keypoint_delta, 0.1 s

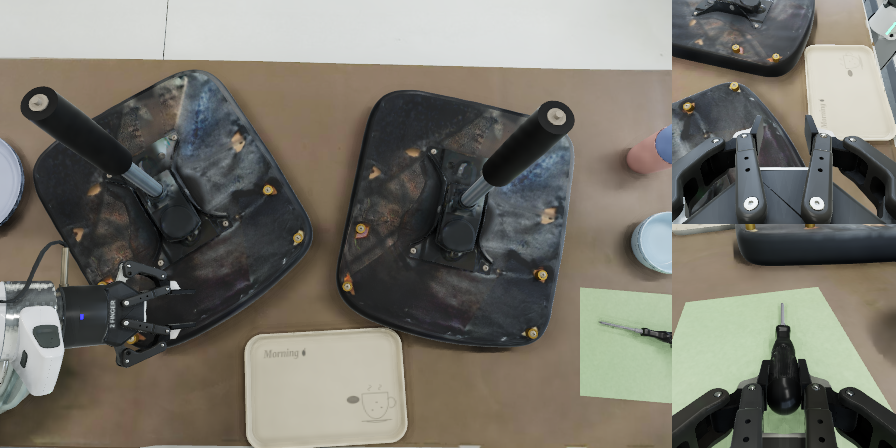R 674 842 -95, -87 45 21, 25 3 97, 26. L -209 643 -26, 73 68 4, 5 0 -100, 45. Camera 874, 1 99 15, 100 -1 0

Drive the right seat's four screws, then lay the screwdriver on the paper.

R511507513509505518494502468 L500500500500500505500500496
